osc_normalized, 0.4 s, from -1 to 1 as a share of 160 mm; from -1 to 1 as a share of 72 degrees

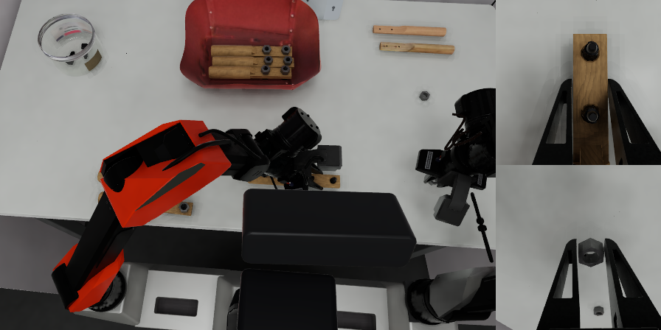R 218 -315 78, 0 -1 -100, 28 96 0, 19. L 223 -94 27, -1 -70 -72, -100 1 0, 26. Camera -41 48 800, 35 0 -94, 4 -100 1

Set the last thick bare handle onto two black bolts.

[0.000, 0.000, 0.000, 0.000, 0.000, 0.000, 1.00, -0.020, 0.004, -0.066, -0.002, -0.003, -0.033, 0.99]
